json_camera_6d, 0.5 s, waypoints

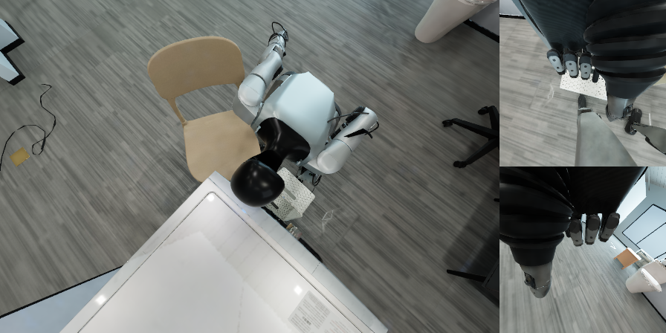R 148 -548 855, 42 25 87, 6 95 -30, 86, tips -17 -67 134, -18 -176 117, 3 -98 80, 17 -99 74, 32 -101 70. L 267 4 835, 29 -42 86, -26 83 49, 61, tips -18 69 136, -14 147 133, 4 95 83, 18 96 80, 32 99 76. Camera 1355, -2 -24 -97
{"right": {"position": [0.148, -0.548, 0.855], "rotation": [0.907, -0.179, -0.381, 0.060, 0.951, -0.304], "gripper": 0.086, "thumb": [-0.017, -0.067, 0.134], "index": [-0.018, -0.176, 0.117], "middle": [0.003, -0.098, 0.080], "ring": [0.017, -0.099, 0.074], "little": [0.032, -0.101, 0.070]}, "left": {"position": [0.267, 0.004, 0.835], "rotation": [0.921, 0.368, -0.129, -0.263, 0.831, 0.491], "gripper": 0.061, "thumb": [-0.018, 0.069, 0.136], "index": [-0.014, 0.147, 0.133], "middle": [0.004, 0.095, 0.083], "ring": [0.018, 0.096, 0.080], "little": [0.032, 0.099, 0.076]}}

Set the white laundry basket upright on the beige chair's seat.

{"right": {"position": [0.148, -0.548, 0.855], "rotation": [0.907, -0.179, -0.381, 0.060, 0.951, -0.304], "gripper": 0.086, "thumb": [-0.017, -0.067, 0.134], "index": [-0.018, -0.176, 0.117], "middle": [0.003, -0.098, 0.080], "ring": [0.017, -0.099, 0.074], "little": [0.032, -0.101, 0.070]}, "left": {"position": [0.189, 0.146, 0.886], "rotation": [0.667, 0.729, -0.154, -0.523, 0.605, 0.600], "gripper": 0.060, "thumb": [-0.018, 0.069, 0.136], "index": [-0.014, 0.147, 0.133], "middle": [0.004, 0.095, 0.083], "ring": [0.018, 0.096, 0.080], "little": [0.032, 0.099, 0.076]}}
